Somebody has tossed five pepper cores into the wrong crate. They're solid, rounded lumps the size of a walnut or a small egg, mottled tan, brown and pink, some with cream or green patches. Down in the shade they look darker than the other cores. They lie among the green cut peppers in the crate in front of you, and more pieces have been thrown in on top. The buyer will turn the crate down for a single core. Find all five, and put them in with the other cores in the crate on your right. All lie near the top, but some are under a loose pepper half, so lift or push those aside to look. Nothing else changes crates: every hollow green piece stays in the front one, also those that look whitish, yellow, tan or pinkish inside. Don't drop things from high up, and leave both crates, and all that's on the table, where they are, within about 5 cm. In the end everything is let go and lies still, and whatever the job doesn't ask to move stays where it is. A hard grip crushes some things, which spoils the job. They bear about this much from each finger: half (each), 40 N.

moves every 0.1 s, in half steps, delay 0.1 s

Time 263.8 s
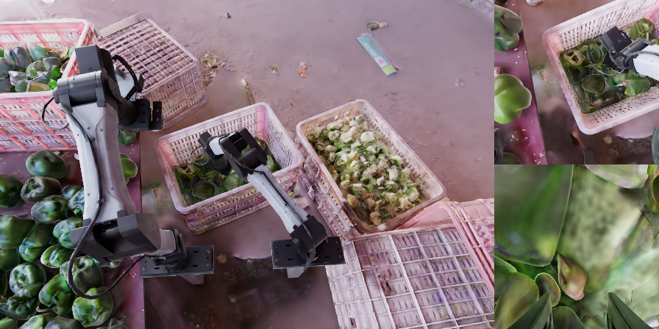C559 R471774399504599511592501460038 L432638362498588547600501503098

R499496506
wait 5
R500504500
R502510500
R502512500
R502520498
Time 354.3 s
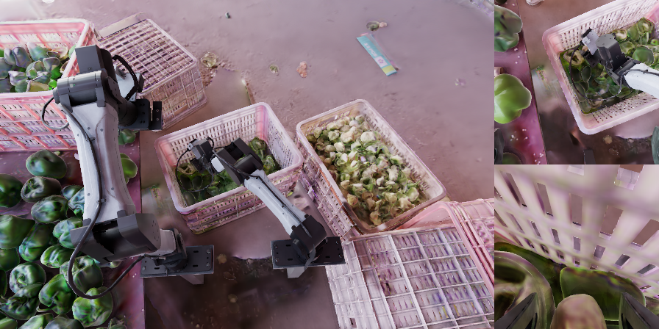C559 R441775414449570549570501571055 L432638362498588547600501503098

R504508499
R503506496
R501506494
R501506496
R501506496
R503506496
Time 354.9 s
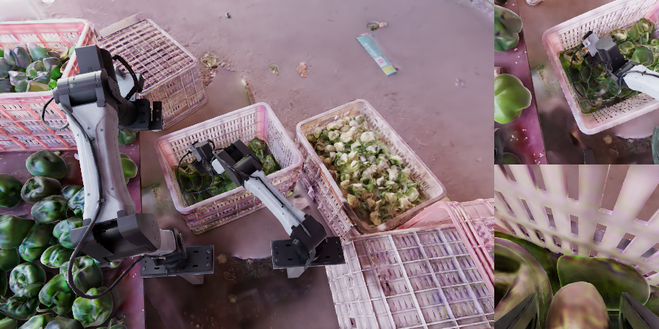C559 R441776415450570550572501570055 L432638362498588547600501503098

R501504494
R501504494
R501504494
R501504494
R501504494
R501504494
R501504494
R501504496
R503504496
R503504496
R503504496
R503504496
R503504496498500498495
R503504496498500498495
R502504498498500498490
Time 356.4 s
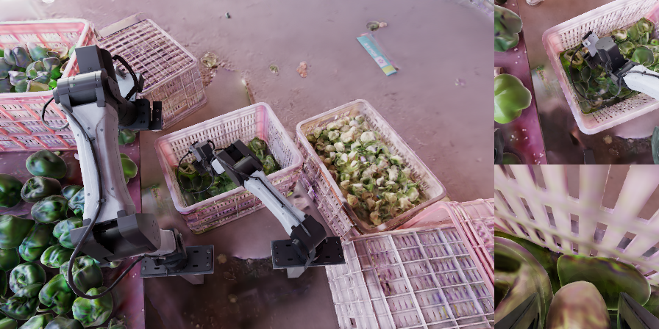C559 R441776414450571550571501570050 L432638362498588547600501503098

R502502498500500498490
R502500500500500500490
R499498504502500500490
R497494506502500500490
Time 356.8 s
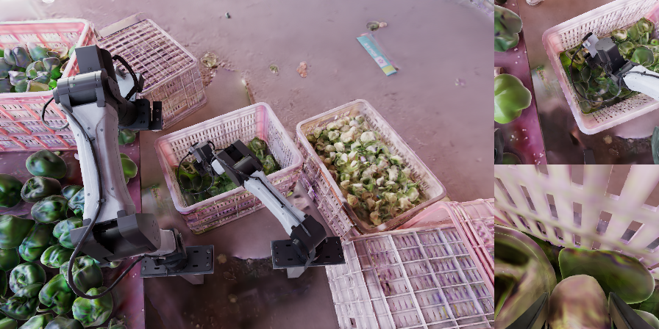C559 R441777413451572549571501570037 L432638362498588547600501503098

R499494506502500502490
R497494506502500502495
R497494506502500502495
R499494506502500500495
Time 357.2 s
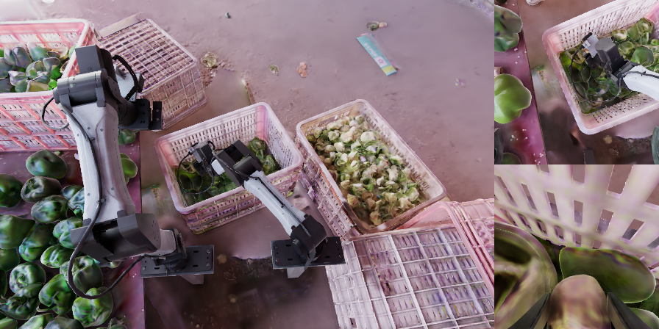C559 R441777413451572549571501570037 L432638362498588547600501503098

R499494508502500500505
R499494506
R499494506
R499494506
R499494506
R497494506
R499494506
R497494506
R497494506
R497494506
R497496504
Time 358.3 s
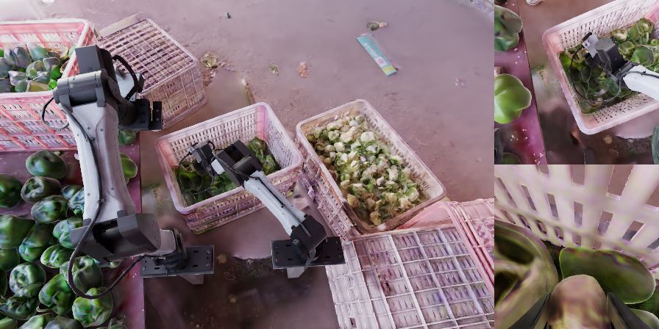C559 R441777414451572549571501570037 L432638362498588547600501503098

R499496504
R498496502
R498496502
R498498502
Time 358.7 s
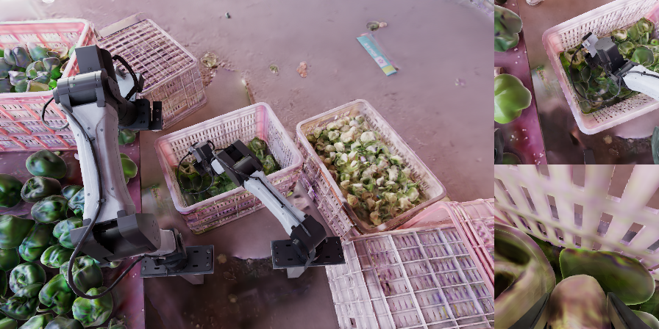C559 R441777414451572549571501570037 L432638362498588547600501503098

R500496502
R500496502
R498498502
R498496502
hold
hold
R500498502
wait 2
R498488502
R498480502
R502458500
R504436501
R514406500502502502500
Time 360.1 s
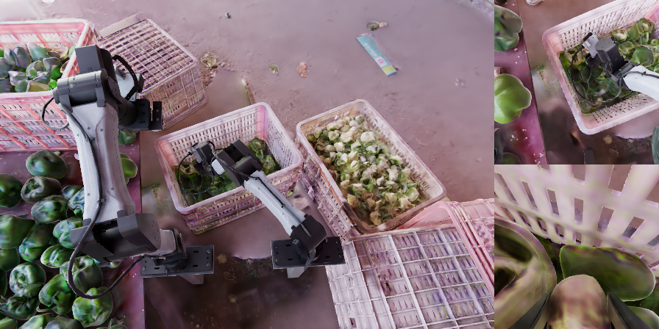C559 R443777411452574547571501570037 L432638362498588547600501503098

R517378509503504505500
R537354510503508505500
R556338517503512507500
R584334518503516507500
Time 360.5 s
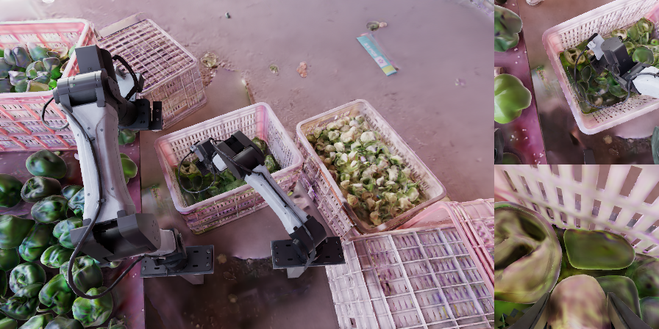C559 R449763408455576546573502569037 L432638362498588547600501503098

R598336519501516506500
R611352513497516504500
R619364506495514503500
R630384497486518500500
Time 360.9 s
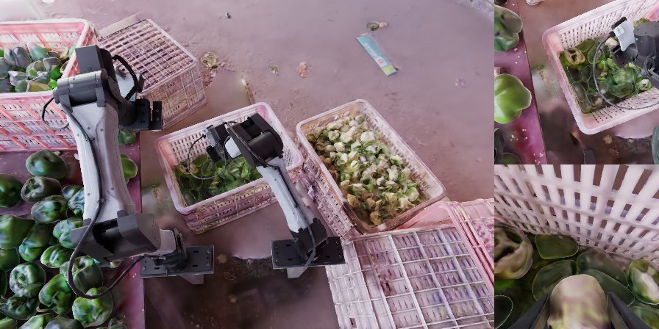C559 R467740412459575552580502561037 L432638362498588547600501503098

R639400491478524496500
R646416490472530495500
R653428485468532495500
R657444482464534494500
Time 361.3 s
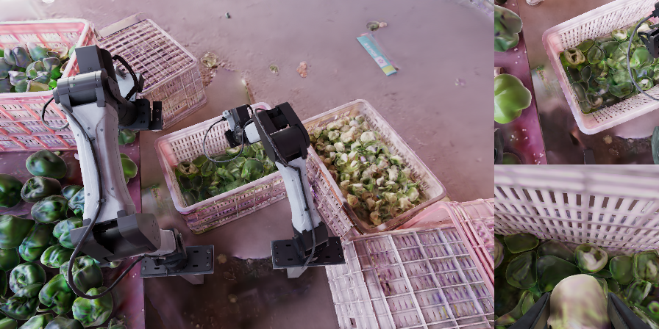C559 R490724416468578553588503547037 L432638362498588547600501503098

R662454478462536496500
R663460481464536496500
R660454490468534499500
R657448498470534499500
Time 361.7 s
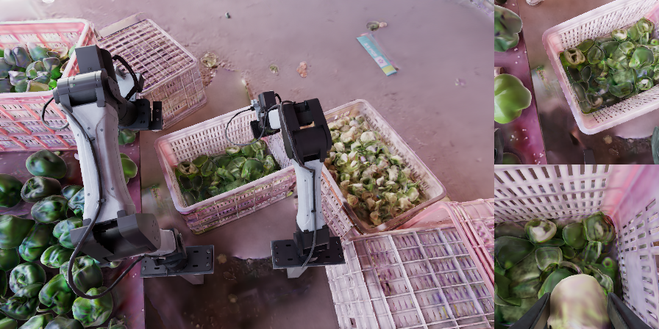C559 R518720417482587546596505527037 L432638362498588547600501503098

R654446499472532499500
R653456495470532497500
R652474487466534496500
R647506480460536497500
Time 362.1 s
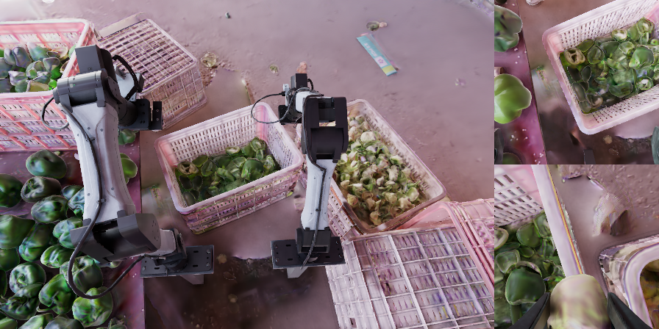C559 R544710425492589544600506507037 L432638362498588547600501503098

R641538471454538496500
R622558462454536498500
R604560459458532499500
R586560462465526500500
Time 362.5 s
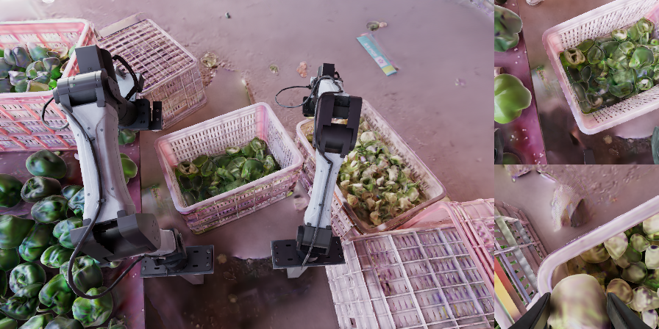C559 R566714427500595532599503489037 L432638362498588547600501503098

R577560466472520499500
R568568469476516500500
R563576472480512501500
R553586474482510501500
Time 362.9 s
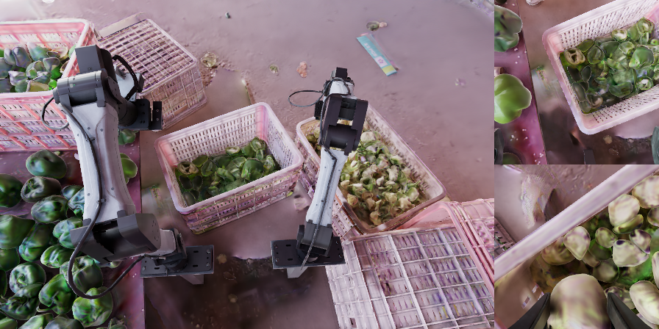C559 R578723428504596526598502480037 L432638362498588547600501503098

R545590475482508501500
R534586479484508499500
R525578482488506500500
R519556485490506498500
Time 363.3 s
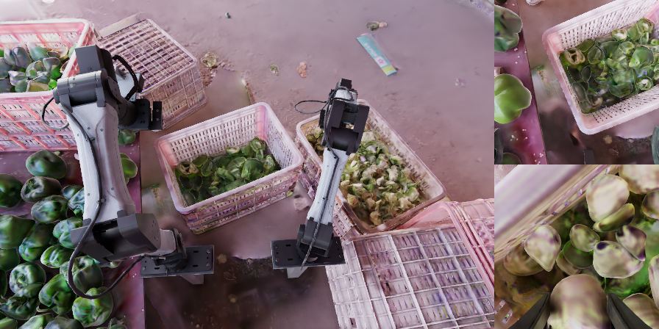C559 R583738425503598519597501477037 L432638362498588547600501503098

R518536491494504497500
R517516497
R513506496
R513506494
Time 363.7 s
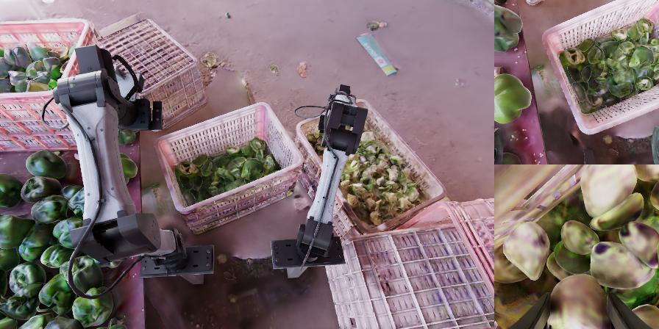C559 R584741425504598519597501476037 L432638362498588547600501503098

R512508490
R510508489
R510508489
R508508489
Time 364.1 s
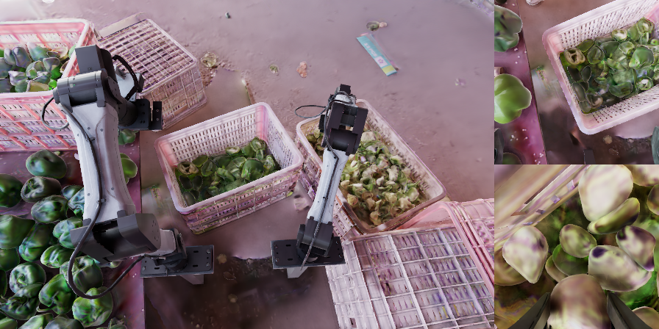C559 R585741425505598519597500476037 L432638362498588547600501503098

R506506491
R501504492
R501504492
R499504492
R499502494
R501502494
R501502496
R501502496
R501502496
R499502496
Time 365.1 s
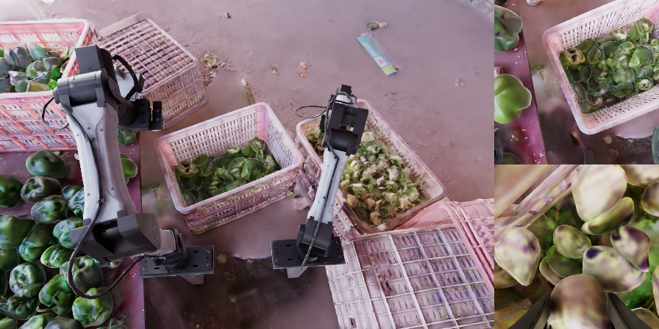C559 R586742425505598518597499476037 L432638362498588547600501503098

R499502496
R499502496
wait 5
R498500498500500502516
R498500498500500502516
R498500500500500502510
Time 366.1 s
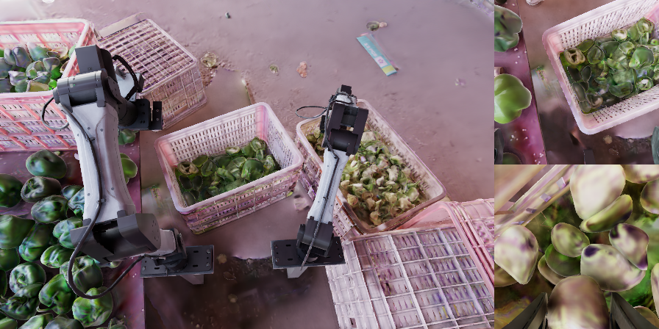C559 R586742425505598518597499475052 L432638362498588547600501503098

R496500499
R494500501
R493500503
R494484501
R492472499
R493446495
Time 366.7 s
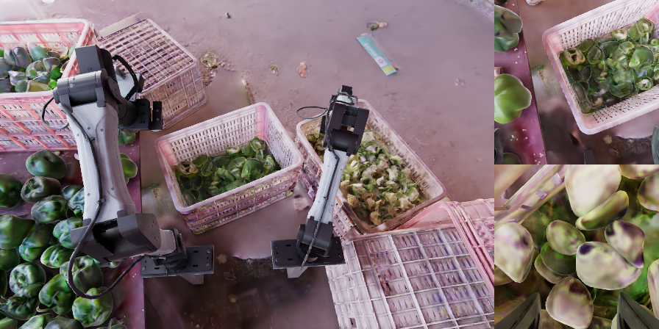C559 R586742424505599516597499475052 L432638362498588547600501503098

R491420492
R493400493504500499514
R494382501509500497514
R497378506511500498525
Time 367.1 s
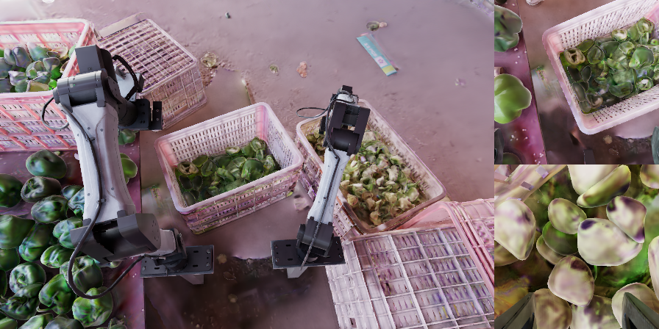C559 R585737421504599514597499475065 L432638362498588547600501503098

R496384501509500497518
R493400495506500499521
R493410493504500499512
R493422495504500499510
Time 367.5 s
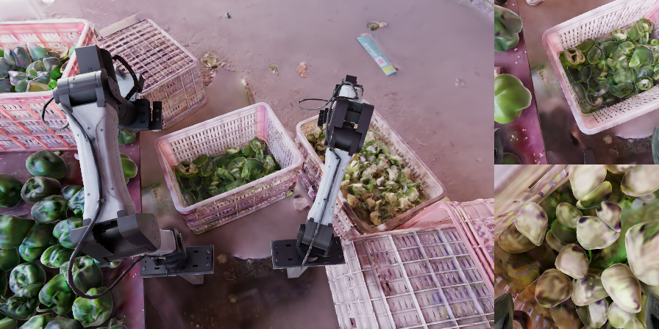C559 R585726421505599515597499475094 L432638362498588547600501503098

R494432497
R496440501506500499500
R497444506509500497500
R498444510511500498500
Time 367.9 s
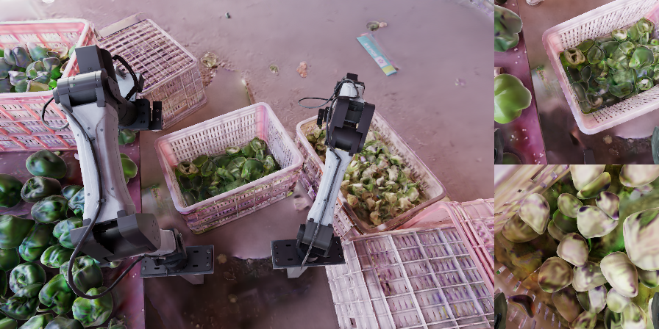C559 R584725419504599513597499475097 L432638362498588547600501503098

R500444512511500498500
R498446510511500498500
R498446510511500498500
R498452510511500498500
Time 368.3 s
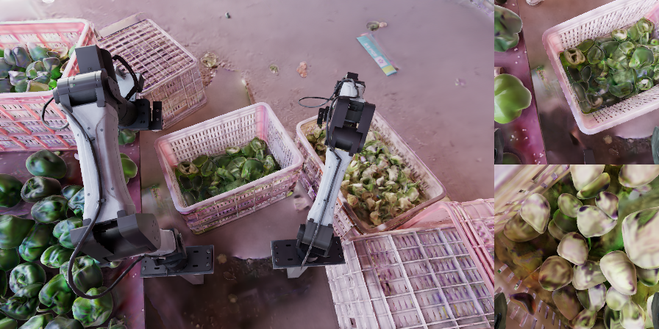C559 R585722419504599514597499475097 L432638362498588547600501503098

R500468510506500499500
R499490504
R498506500
R500508500
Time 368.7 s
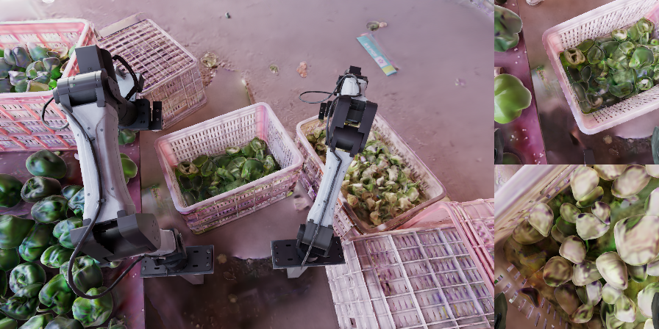C559 R585717420505598517597499475097 L432638362498588547600501503098

R500506502
R500506502
R500506502
R502506502
R502506502
R500508502
